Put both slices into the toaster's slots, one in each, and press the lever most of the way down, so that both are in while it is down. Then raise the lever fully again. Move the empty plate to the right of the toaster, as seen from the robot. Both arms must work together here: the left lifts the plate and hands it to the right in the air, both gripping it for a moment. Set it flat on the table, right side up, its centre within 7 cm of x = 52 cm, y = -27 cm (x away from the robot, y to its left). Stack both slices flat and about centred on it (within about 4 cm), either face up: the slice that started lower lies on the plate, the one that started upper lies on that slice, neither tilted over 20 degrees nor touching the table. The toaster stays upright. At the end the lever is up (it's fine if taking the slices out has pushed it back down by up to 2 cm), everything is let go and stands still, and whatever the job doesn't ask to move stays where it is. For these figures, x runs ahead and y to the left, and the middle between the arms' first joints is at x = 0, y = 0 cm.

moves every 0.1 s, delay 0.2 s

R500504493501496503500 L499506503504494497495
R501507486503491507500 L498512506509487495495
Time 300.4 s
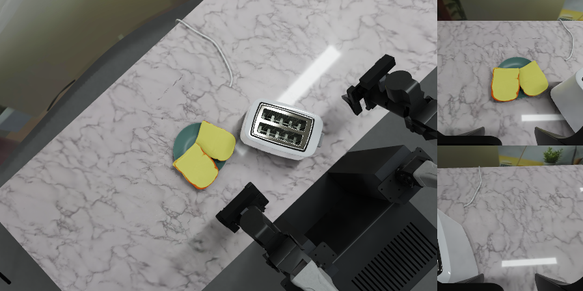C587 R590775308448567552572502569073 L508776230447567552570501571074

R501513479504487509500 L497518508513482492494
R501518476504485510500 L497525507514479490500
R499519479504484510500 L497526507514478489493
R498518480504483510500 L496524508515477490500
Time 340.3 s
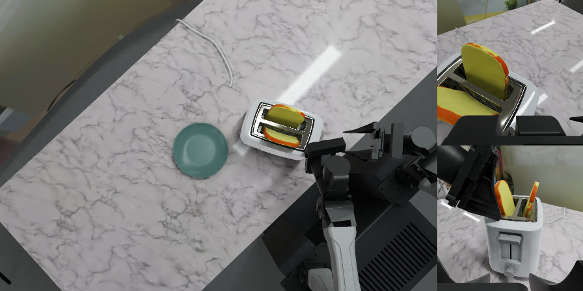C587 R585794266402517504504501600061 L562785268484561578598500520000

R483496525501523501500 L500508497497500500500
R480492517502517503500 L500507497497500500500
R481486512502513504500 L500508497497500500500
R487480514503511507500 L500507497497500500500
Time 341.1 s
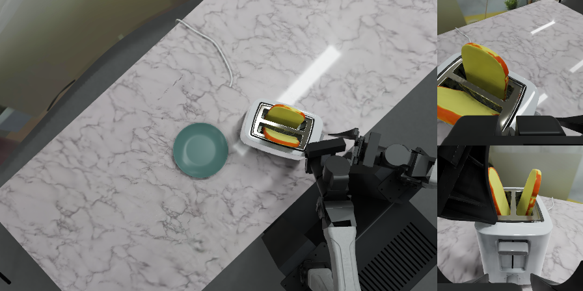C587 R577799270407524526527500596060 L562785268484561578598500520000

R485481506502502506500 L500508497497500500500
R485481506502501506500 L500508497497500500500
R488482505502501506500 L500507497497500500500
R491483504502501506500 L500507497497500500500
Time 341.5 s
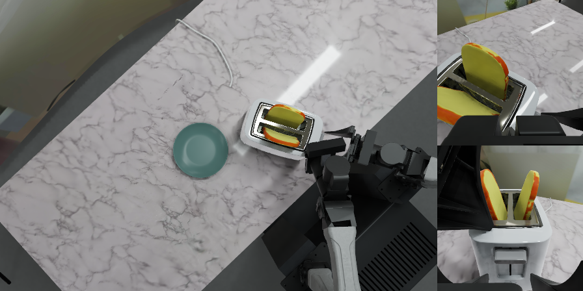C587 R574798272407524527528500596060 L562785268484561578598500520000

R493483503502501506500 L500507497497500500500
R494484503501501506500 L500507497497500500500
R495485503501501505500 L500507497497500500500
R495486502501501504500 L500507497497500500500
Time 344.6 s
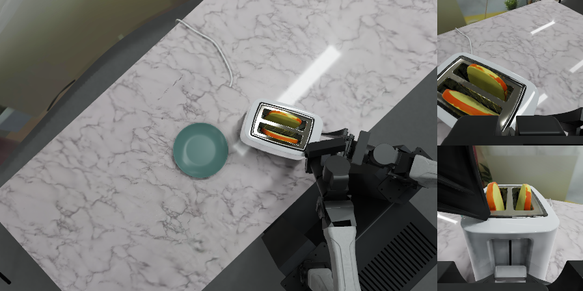C587 R571806273406519529529500596041 L562785268484561578598500520000

R501508500 L500508497497500500500
R501504499 L501507497497500500500
L501507497497500500500
L501507497497500500500
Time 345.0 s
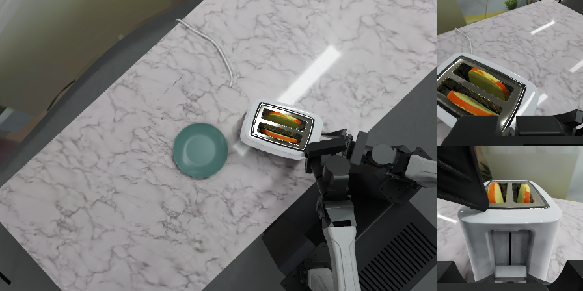C587 R571809273406519529529500596041 L562785268484561578598500520000

L500507497497500500500
L500508497497500500500
L501508497497500500500
L501507497497500500500
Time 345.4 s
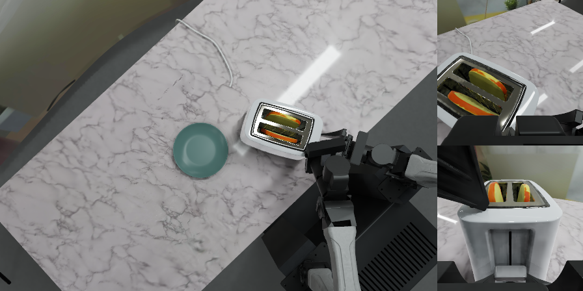C587 R571809273406519529529500596041 L562785268484561578598500520000

L500508497497500500500
L500508497497500500500
L500508497497500500500
L501508497497500500500
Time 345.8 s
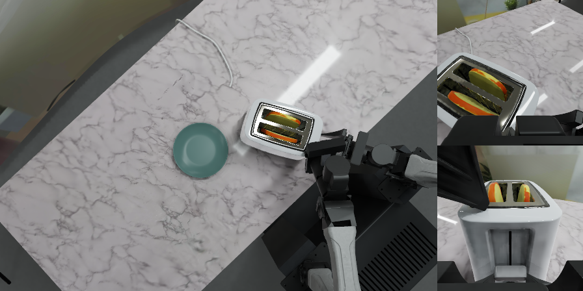C587 R571809273406519529529500596041 L562785268484561578598500520000

L501508497497500500500
L500507497497500500500
R501492500 L500507497497500500500
R501484500 L501507497497500500500
R501476500 L501508497497500500500
R501474500 L500508497497500500500
R501475500499500497490 L501508497497500500500
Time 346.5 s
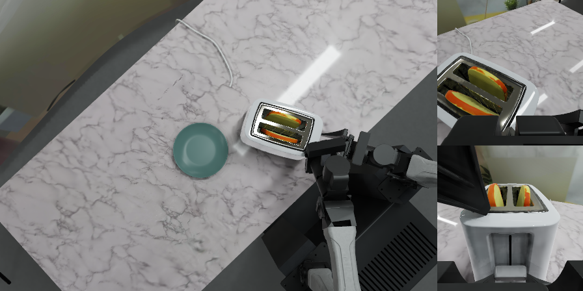C587 R571805273406516529529500596041 L562785269484561578598500519000

R501475500499500496490 L501507497497500500500
R501474500499500496490 L500508497497500500500
R501473500499500497490 L500508496497500500500
R501479500 L500507497497500500500
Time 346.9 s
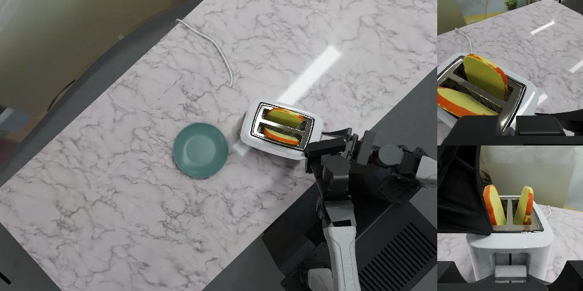C587 R571798273406517529529500596041 L562785269484561578598500519000

R500485500 L501508497497500500500
R500489500 L501508496497500500500
R500490500 L500508497497500500500
R500490500 L500508497497500500500
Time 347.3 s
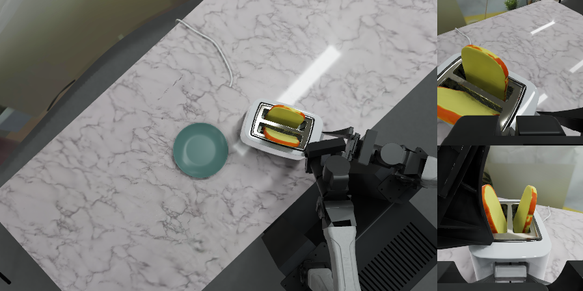C587 R571795273406518529529500596041 L562785269484561578598500519000

R500490500 L500508497497500500500
R500491500 L501508496497500500500
R500493500 L501507497497500500500
R500494500 L500508496497500500500
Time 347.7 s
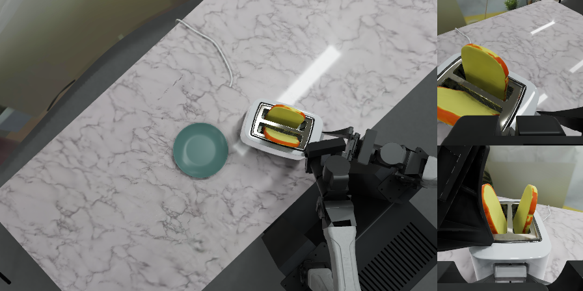C587 R571794273406520529529500596041 L562785269484561578598500519000

R500493500 L500508496497500500500
R500493500 L500507496497500500500
R500493500 L500508496497500500500
R500493500 L500508496497500500500
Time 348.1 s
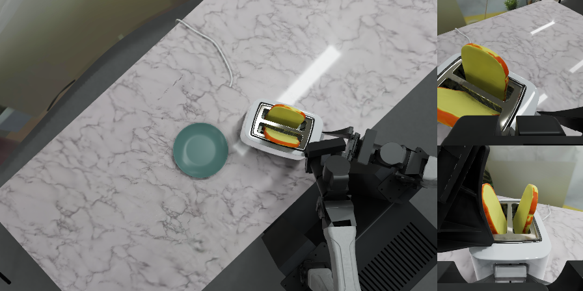C587 R571794272406520529529500596041 L562785269484561578598500519000

R500493500 L500508496497500500500
R500493500 L500508496497500500500
R500493500 L500508496497500500500
R500494500 L500508496497500500500
R500498500500500502518 L500508496497500500500
R500502500500500502518 L500507496497500500500
R511502496500500502517 L500494490497500500500
R522504492 L500480484497500500500
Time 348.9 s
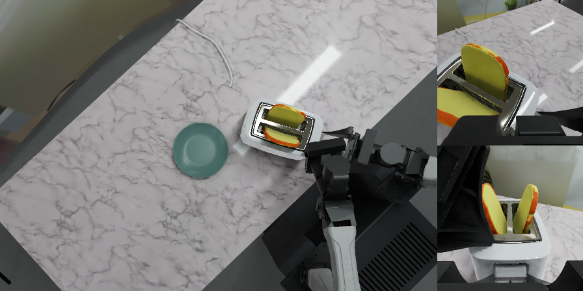C587 R572793273406519529529500596055 L562785269485561578598500519000

R524512491 L500478484497500500500
R523515494495500492500 L494474473499495495514
R520518498490500486500 L487469466504489491506
R515521500490500485500 L488468469506490491505
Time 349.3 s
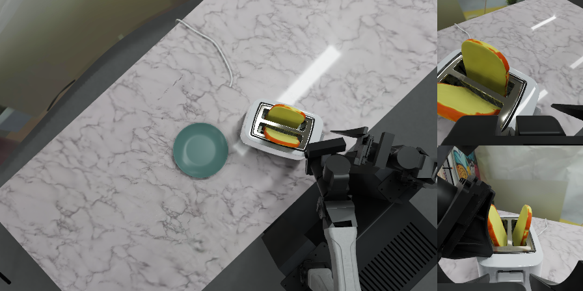C587 R576784271405506529530500596057 L562785266485565575598500519000

R509505503488500487500 L480471474509488489500
R502498505485499487500 L474477481511487487507
R500500505485499487500 L475483486510488488506
R495499508483500487500 L472485492511489489506
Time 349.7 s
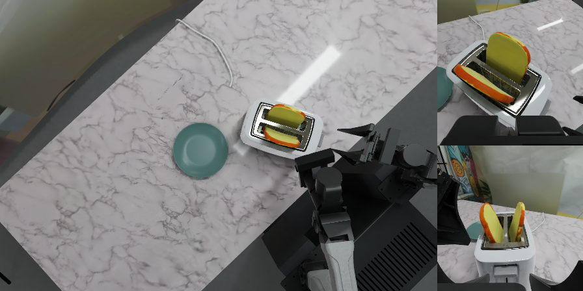C587 R580780273406516531532505595057 L554782257481566573594491533001

R492506507481499485500 L472483499514490489505
R491505510480500486500 L473481504516491489505
R488502513479501487496 L467482508518490490500
R487500513478501488500 L467484514519490490500
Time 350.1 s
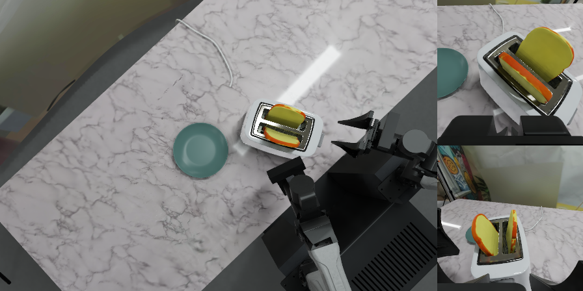C587 R576773279409527531535515592057 L542786252477567570586480547005

R486503513478501488500 L469487516518491491500
R485503515477501488500 L468492516518491490500
R484504516475502488500 L467492517520490490500
R486507513477502489500 L471488516519491492500
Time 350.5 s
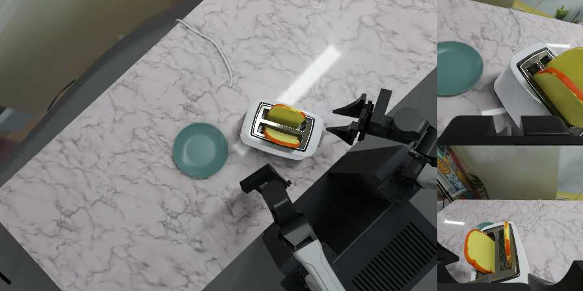C587 R570765286412537529540527588052 L531791253475565572575466556006

R485507514475503490500 L470489515520491492506
R484508515473504490500 L468489515522490491506
R487510513476503491500 L473485513520492494500
R484512516475504491500 L472488510520491492500
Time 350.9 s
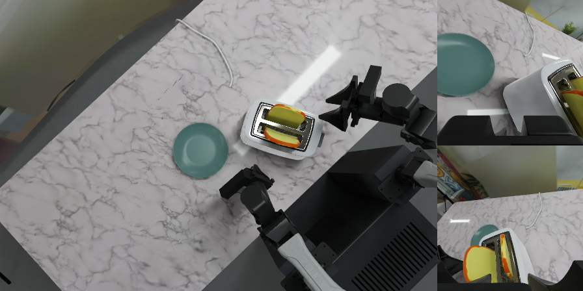C587 R564759293415546525545540580052 L521797253474561575562451561012

R483513516472504491500 L472487509521491490500
R486514512476503492500 L478482509519494494500
R485516515475505493495 L475487504518493492505
R485517514472505492495 L475488502519493490505
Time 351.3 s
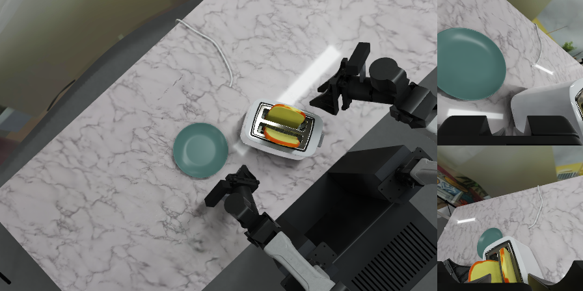C587 R556755301417552521549552570052 L513804252473558577546437563012

R477513521469507493500 L472492498521492487505
R475514525468508494500 L470497493520490485500
R478519521466509494500 L473496491520490485500
R480520518465509495500 L474492491521491486500
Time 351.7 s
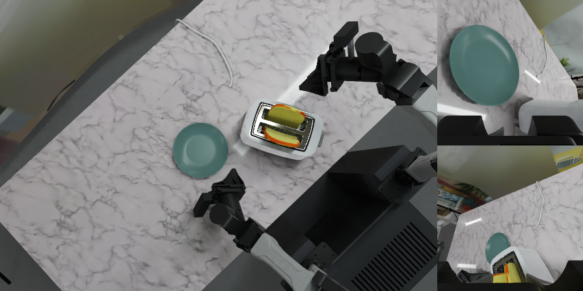C587 R549752309419556515554563555047 L506811247474554580526424560017

R488521509472506495500 L475489491520492488506
R496523501479503495500 L476487492519493491506
R502524495485501494500 L480485495516495494500
R501521496489500495500 L485479501513498499500
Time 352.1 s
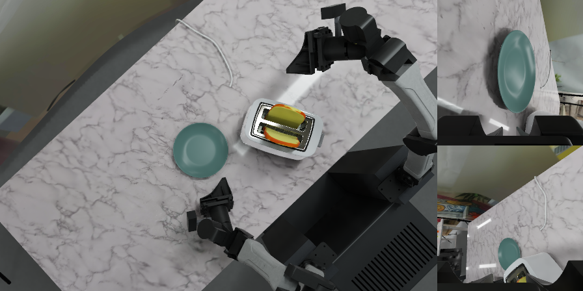C587 R543752314420559510558573537047 L499819241474550583500414552023

R500520498491500495500 L487478501512499501500
R500519499492500496500 L487479500511499502500
R499518501494500496500 L486482498510498501500
R499515502496500497500 L487485498508498501500
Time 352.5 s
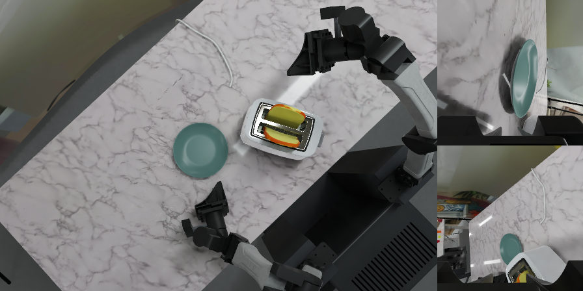C587 R544753313421561506559574532047 L497820239474545586492411544023

R500512502497500498500 L488484499507498502500
R501506502 L489483500507499503500
R501503501 L488483500507498503500
L488484499507498503500
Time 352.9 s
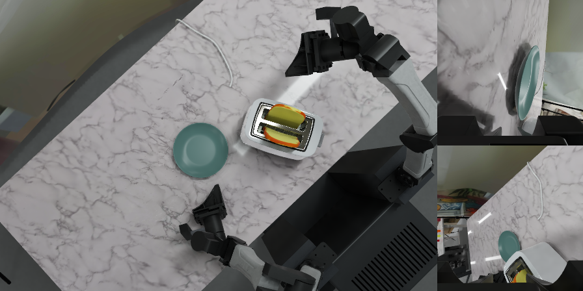C587 R544757313422563504561574529047 L496822237474544586485410541023

L489483501506499504500
L490481503505500505500
R499498500 L491479504505500506500
R499497500 L491479505505501507500
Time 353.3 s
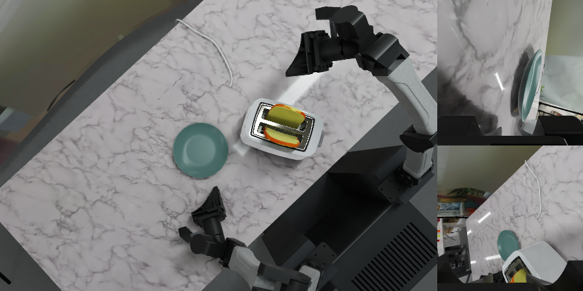C587 R544758313423563503562573529047 L495823235474543586482410539023

R499497500 L491479505504500507500
R499497500 L491480504504500507500
R499497500 L491481504503500506500
R499497500 L492483503503500505500
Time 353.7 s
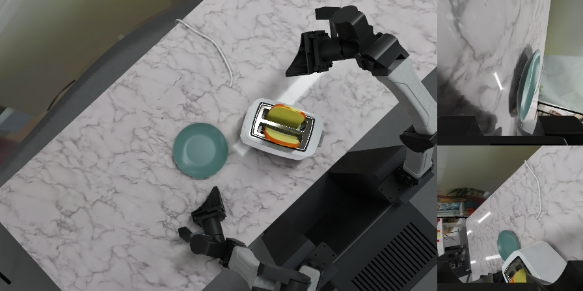C587 R544758313423563503562573529047 L495822235473541587482409538023

R499497500 L493485503502500505500
R499497500 L494486502502500505500
R499498500 L495490502501500504500
R500498500 L497496501
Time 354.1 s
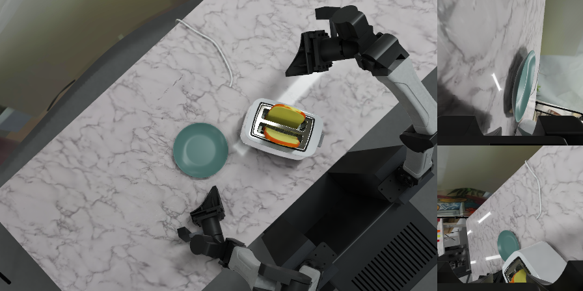C587 R544758313423563504561574529047 L493819236472539588485408536023

R500498500
L501503500
L502504499
L502504499
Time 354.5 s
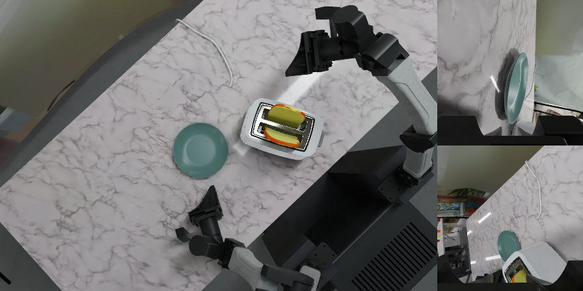C587 R544757313422563504561574529047 L492817236471537588488407535023

L502503499
L502503500
L502503500
L501503499
L501503499
L502503500
L498510510
L495516519
L493516518
L491514521
L488509520
L486505518501498502500
L487504518
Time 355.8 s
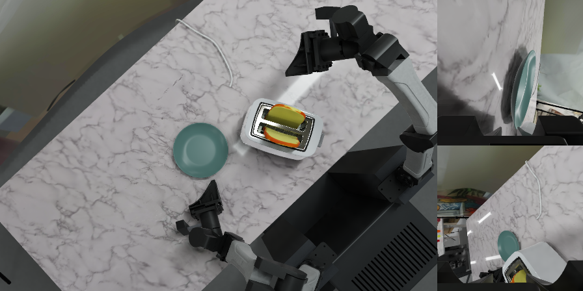C587 R544757313422563504561574529047 L492822242473539588486408537023

L489503515
L490503514
L492503511
L493504510
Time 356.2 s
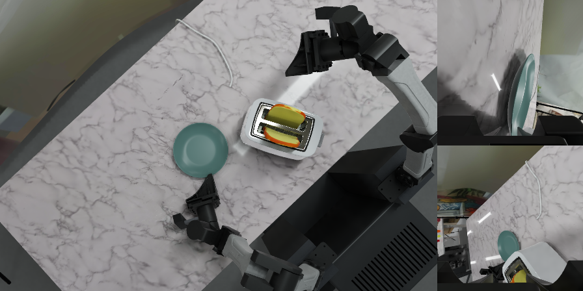C587 R544757313422563504561574529047 L490823246473538588487408536023

L493504510
L492504511
L492504512
L493504511
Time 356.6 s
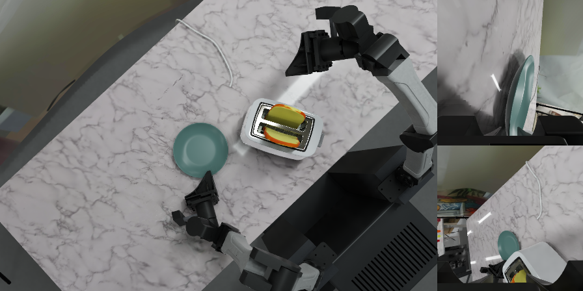C587 R544757313422563504561574529047 L489823249473539588487408536023

L494504508
L495504505
L495503504
L495503504
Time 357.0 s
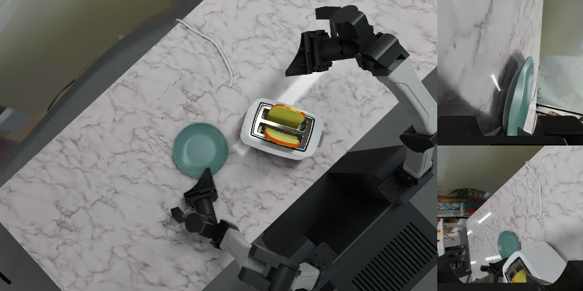C587 R544757313422563504561574529047 L488823250473539588487408536023

L495503504
L497503503
L499502502
hold
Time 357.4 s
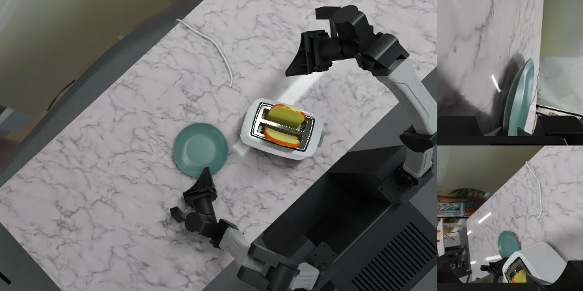C587 R544757313422563504561574529047 L487824251472538588486408536023

hold
hold
hold
L501502499494500498491
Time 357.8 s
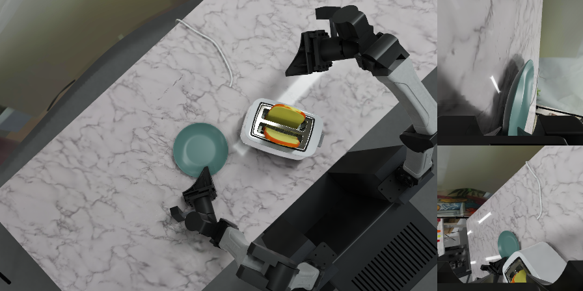C587 R544757313422563504561574529047 L487824251471538588487407536023

L501504499488500496491
L501505498483500495489
L502501497481501495495
L505502495485501496491
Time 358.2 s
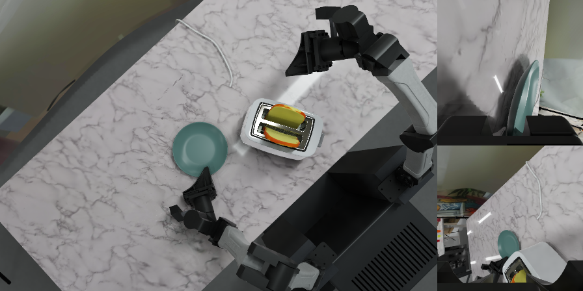C587 R544757313422563504561574529047 L486825252472545585484410542009

L506499493490500497500
L507500492494500497500
L507499493496500497500
L506499493496500497496
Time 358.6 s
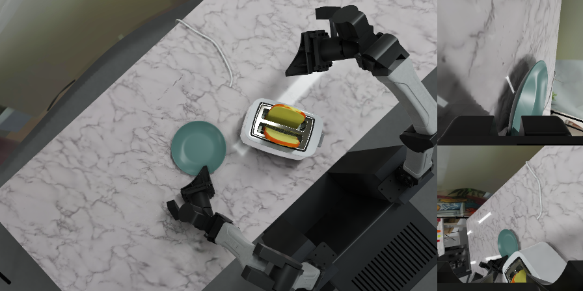C587 R544757313422563504561574529047 L486826252473553580483415551004

L505486494497500497496
L503475494497500497496
L500462504
L497453514501500499496
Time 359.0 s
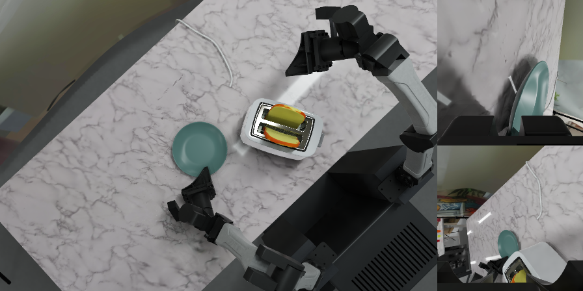C587 R544757313422563504561574529047 L487825251475557578481418553004

L495446526
L497440535505500500496
L499435542506500500496
L500434544506500499496
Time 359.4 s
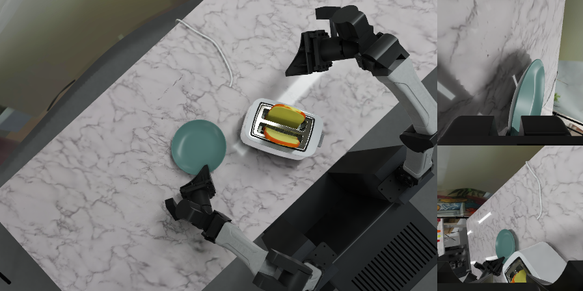C587 R544757313422563504561574529047 L487816256477561576478421556004

L503434545506500499496
L506435545506500499496
L513439545505502499496
L519444545504504499496
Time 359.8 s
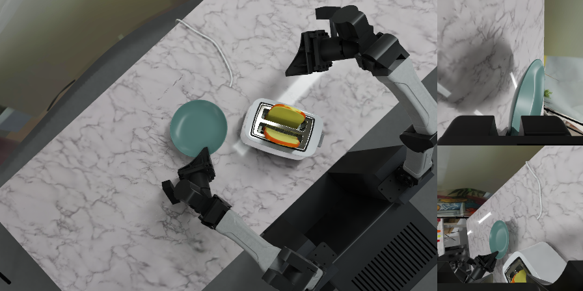C587 R544757313422563504561574529047 L487800270478559578478420555004

L527450544503506499496
L532458543502508500496
L533470536501509499496
L532479531500509499496
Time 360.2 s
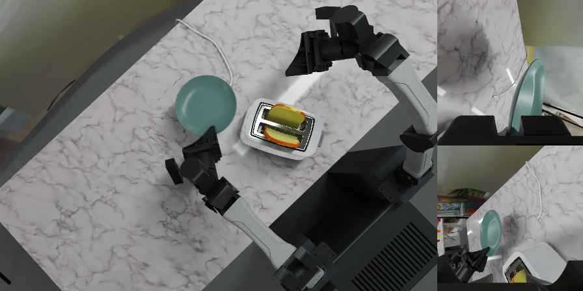C587 R544757313422563504561574529047 L495782285482557580484418554004

L527484525500508499496
L516488518500505500496
L513487517502505501496
L511486516503505502496
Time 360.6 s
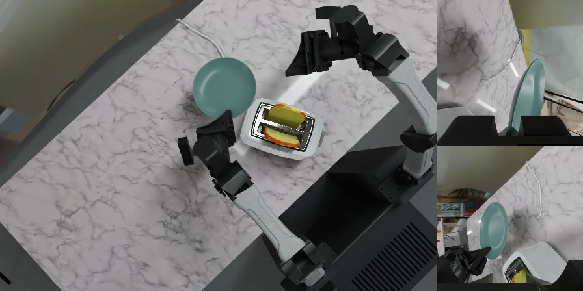C587 R544757313422563504561574529047 L506777293490559580488419558004

L511485516504505503496
L511484516504505503496
L509485515504505503496
L506486514505504503496
